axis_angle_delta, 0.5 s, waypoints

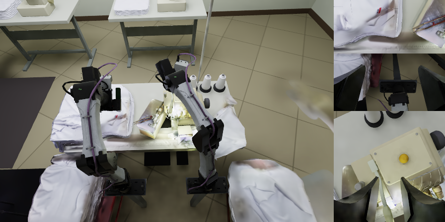R 418 -74 284, 69 -28 -66, -39 -92 -2, 35. L 282 251 305, 49 0 -87, 0 -100 0, 87. Camera -195 -23 970, 57 1 -82, -2 -100 -2

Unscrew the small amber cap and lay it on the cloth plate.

right position: 3.0 -4.2 -4.5; rotation: 0.13 0.43 -0.89 18.0; gripper: 3.6
left position: 0.0 0.0 0.0
